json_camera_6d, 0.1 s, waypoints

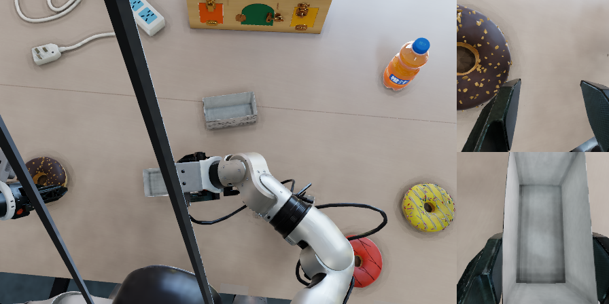R -88 53 854, -70 14 70, -10 -99 9, 54. L -327 71 846, 57 -15 81, 81 -1 -58, 50. Camera 917, 0 -29 -96
{"right": {"position": [-0.088, 0.053, 0.854], "rotation": [-0.708, 0.010, -0.706, -0.102, -0.991, 0.089], "gripper": 0.054}, "left": {"position": [-0.327, 0.071, 0.846], "rotation": [-0.094, -0.989, -0.113, 0.814, -0.011, -0.580], "gripper": 0.050}}

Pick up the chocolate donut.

{"right": {"position": [-0.097, 0.049, 0.854], "rotation": [-0.727, -0.124, -0.676, 0.020, -0.987, 0.160], "gripper": 0.050}, "left": {"position": [-0.373, 0.065, 0.847], "rotation": [-0.124, -0.987, -0.106, 0.886, -0.062, -0.460], "gripper": 0.050}}
